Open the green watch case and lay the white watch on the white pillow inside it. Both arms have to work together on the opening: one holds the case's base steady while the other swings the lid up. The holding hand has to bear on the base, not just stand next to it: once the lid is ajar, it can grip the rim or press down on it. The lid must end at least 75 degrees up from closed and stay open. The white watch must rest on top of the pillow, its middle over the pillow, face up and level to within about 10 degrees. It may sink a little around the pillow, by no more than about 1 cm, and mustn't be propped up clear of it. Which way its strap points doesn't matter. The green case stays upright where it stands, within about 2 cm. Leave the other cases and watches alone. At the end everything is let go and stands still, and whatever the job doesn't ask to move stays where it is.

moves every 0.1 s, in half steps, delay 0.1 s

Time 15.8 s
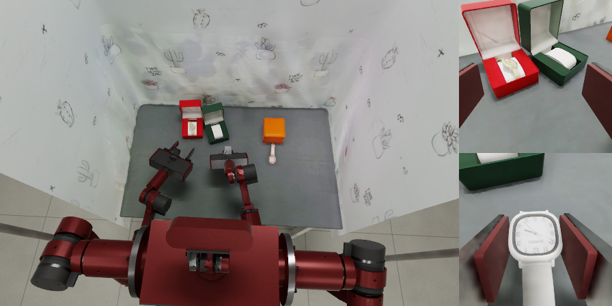C568 R502811379497577564600499507033e535781264 L456790377540538584590500457070e414797245

hold
hold
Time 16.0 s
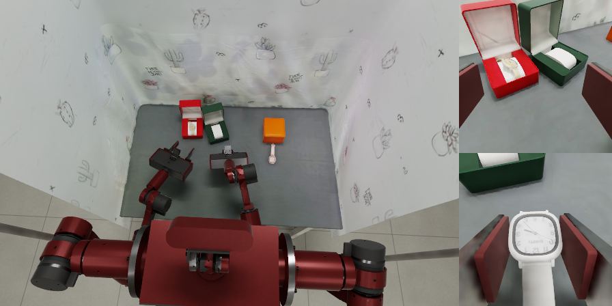C568 R502811379497577564600499507033e534781265 L456790377540538584590500457070e414797245

R489496524500488500500
R477494547500476500500
R458488578501460503500
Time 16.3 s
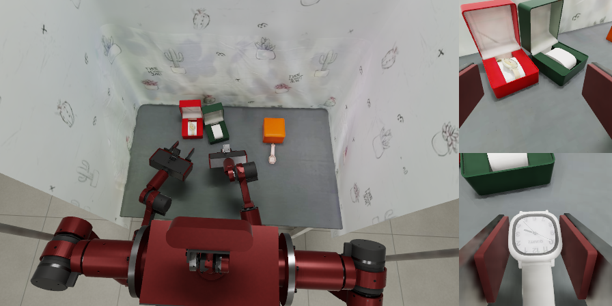C568 R498810384491577563599499516033e536780270 L456790377540538584590500457070e414797245

R449486602500448500500
R450480611502446501500
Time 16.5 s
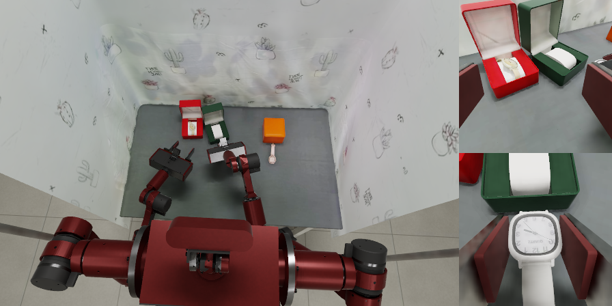C568 R492809394478577560594499535033e540778282 L456790377540538584590500457070e414797245

R450478609501448503500
R463492586499466502500
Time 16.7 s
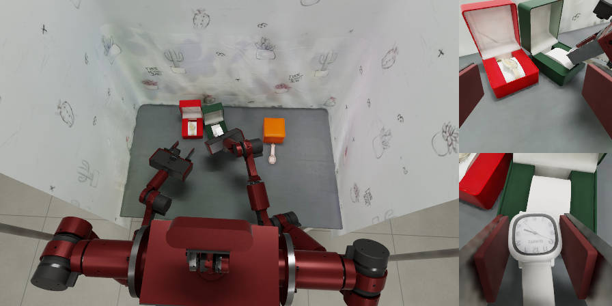C568 R487808405466577554584500554033e544774296 L456790377540538584590500457070e414797245

R474504563500482500500
R480518539500492500500
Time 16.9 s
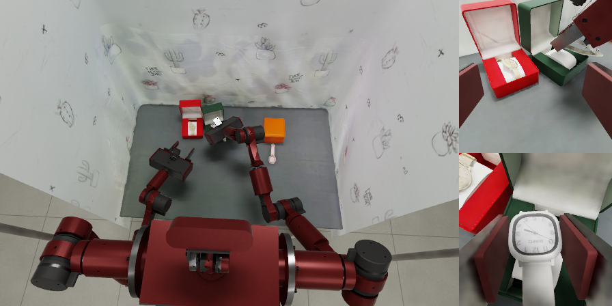C568 R485808413463577552581499559033e546770304 L456790377540538584590500457070e414797245

R488524527
R493524515
